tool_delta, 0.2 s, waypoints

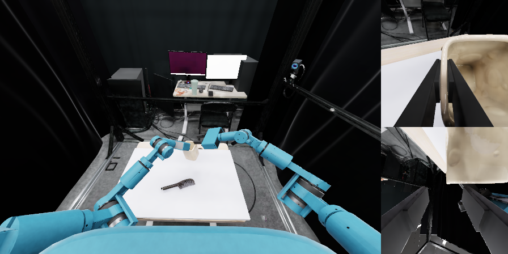R 43 566 607, -79 48 40, -40 9 -91, 47. L -37 623 607, 41 70 59, 89 -18 -41, 6. Base. Camera 834, 0 61 79, 100 0 0

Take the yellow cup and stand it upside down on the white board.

R502501509499500501486 L500500500500500500494 B500500500
